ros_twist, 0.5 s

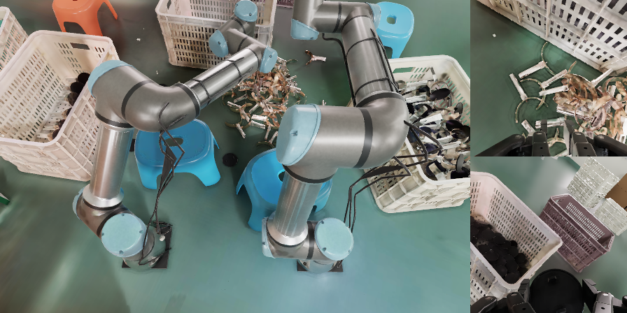R 778 -190 496, 82 4 -57, 38 -78 50, 65. L 705 -26 179, 16 5 -99, 36 -93 1, 24. Camera -177 -20 1017, 48 1 -88, 2 -100 0

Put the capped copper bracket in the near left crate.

right_twist: {linear: {x: 0.000, y: 0.000, z: 0.000}, angular: {x: 0.00, y: 0.00, z: 0.00}}
right_gripper: {position: 0.025}
left_twist: {linear: {x: -0.040, y: -0.070, z: -0.023}, angular: {x: 0.02, y: -0.03, z: -0.06}}
left_gripper: {position: 0.023}
